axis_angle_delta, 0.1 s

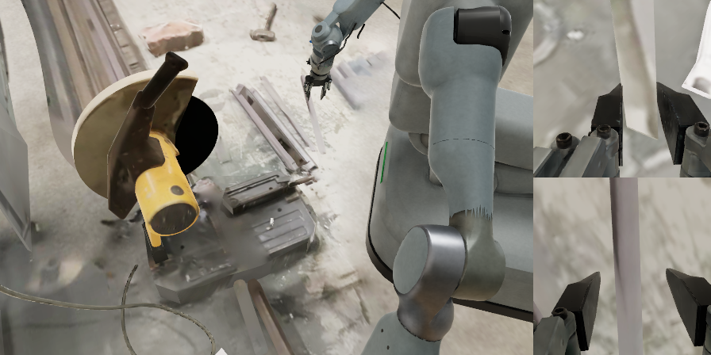R 300 -390 71, 8 -18 -98, -93 -37 0, 47. L 231 668 48, 67 -5 -74, -7 -100 0, 22. Camera 148 873 1096, 17 -63 -76, -97 -26 0

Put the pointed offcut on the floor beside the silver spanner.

right position: 0.0 -0.3 0.0; rotation: -0.34 0.70 -0.63 0.5; gripper: 4.6
left position: 0.0 0.0 0.0; rotation: 0.79 0.18 0.59 0.1; gripper: 0.0
